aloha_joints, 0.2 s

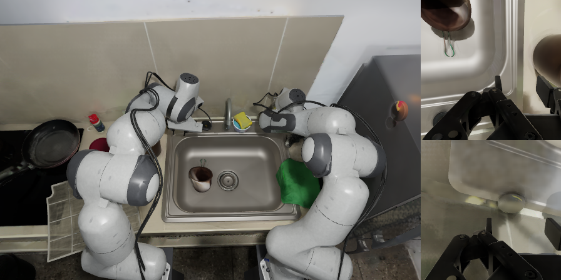R joints -25 32 22 -116 -9 168 -18, 697 -302 102, 39 11 -91, -28 96 0, 68. L joints -10 15 -8 -113 14 120 -24, 550 150 187, -7 22 -97, 6 97 22, 47. Camera -83 14 1208, 50 -1 -87, -3 -100 -1
[-0.169, 0.254, -0.143, -1.980, 0.248, 2.093, -0.425, 0.53, -0.440, 0.550, 0.378, -2.019, -0.150, 2.929, -0.313, 0.77]

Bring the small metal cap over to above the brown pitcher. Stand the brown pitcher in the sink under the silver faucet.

[-0.156, 0.185, -0.108, -2.052, 0.319, 2.120, -0.454, 0.52, -0.440, 0.550, 0.378, -2.019, -0.150, 2.929, -0.313, 0.77]
